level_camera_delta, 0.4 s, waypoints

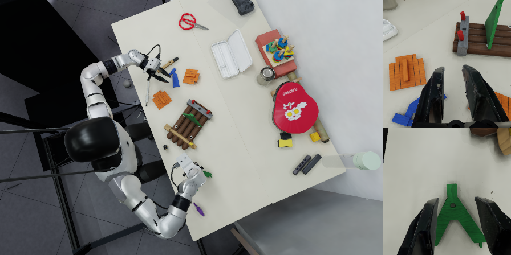R -5 975 1, -17 95 24, 78 -2 63, 39. L -110 919 401, 82 38 -43, -47 1 -89, 20. Camera 1040, 0 98 19, 100 0 0

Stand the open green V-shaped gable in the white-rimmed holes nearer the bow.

R504506495495494498501 L500500500500500500501
